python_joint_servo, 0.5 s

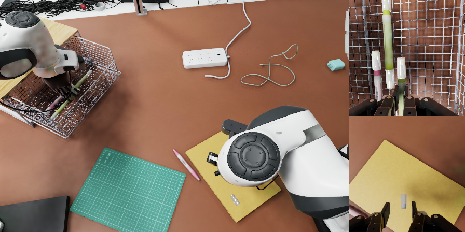R joints 59 -11 28 -166 -20 147 136, 60 -228 87, 26 -15 -95, -52 -86 0, 40. L joints -18 15 -14 -140 27 152 -20, 418 290 49, 7 12 -99, -55 -82 -14, 12. Camera -133 -55 716, 53 -5 -85, -13 -99 -3
right.servo_j([1.037, -0.195, 0.496, -2.890, -0.342, 2.561, 2.372])
right.gripper.move(0.040)
left.servo_j([-0.307, 0.255, -0.238, -2.449, 0.470, 2.655, -0.355])
left.gripper.move(0.012)

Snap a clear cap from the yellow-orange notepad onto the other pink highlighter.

right.servo_j([1.036, -0.193, 0.496, -2.887, -0.343, 2.561, 2.372])
right.gripper.move(0.039)
left.servo_j([-0.314, 0.247, -0.228, -2.464, 0.473, 2.671, -0.367])
left.gripper.move(0.000)
